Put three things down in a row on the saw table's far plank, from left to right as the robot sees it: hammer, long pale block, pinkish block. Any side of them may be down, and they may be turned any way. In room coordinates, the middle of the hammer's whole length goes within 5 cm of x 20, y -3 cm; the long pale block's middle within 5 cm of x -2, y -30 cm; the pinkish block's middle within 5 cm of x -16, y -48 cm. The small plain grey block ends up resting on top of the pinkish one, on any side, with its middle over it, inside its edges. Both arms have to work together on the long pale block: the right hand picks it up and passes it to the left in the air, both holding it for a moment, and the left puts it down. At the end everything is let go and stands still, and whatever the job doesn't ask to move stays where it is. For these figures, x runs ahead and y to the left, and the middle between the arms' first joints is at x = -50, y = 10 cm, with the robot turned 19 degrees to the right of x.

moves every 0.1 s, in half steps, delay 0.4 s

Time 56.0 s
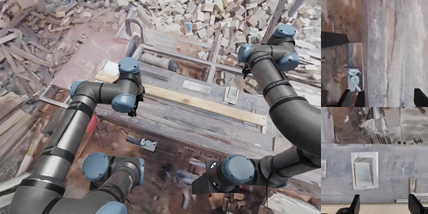C560 R627698406500600500594500466070 L472701359502600500534500594088

done
